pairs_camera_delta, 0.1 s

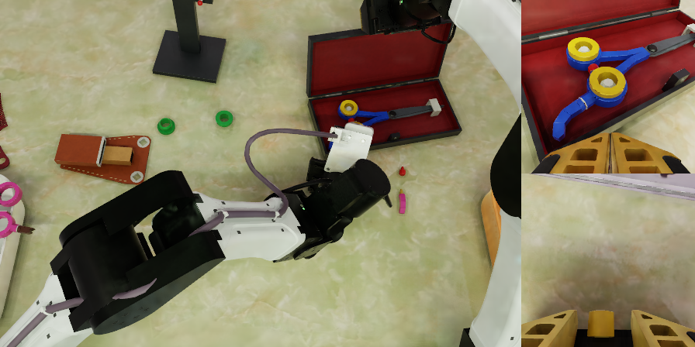R 203 -258 760, -14 -15 98, 98 -18 12, 35. L 149 -28 769, 34 -53 77, 94 27 -23, 2. Camera 707, 4 -42 -91

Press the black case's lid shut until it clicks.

R: grip=+1 | L: position x=-4 y=+6 z=+8 rotation rx=-0.6 ry=-1.6 rz=+0.3 grip=-1
